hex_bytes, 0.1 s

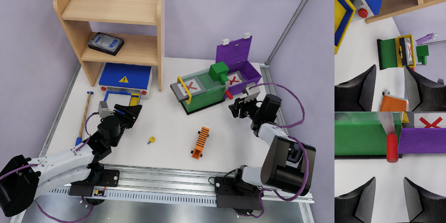R 334 769 512, -36 38 85, 92 -1 39, 45. L -119 726 454, 25 17 95, 38 -92 7, 43. Camera 888, 2 85 52, 100 -2 0

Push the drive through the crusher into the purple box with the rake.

8008008008008008007B98287297C38B078A8D782F
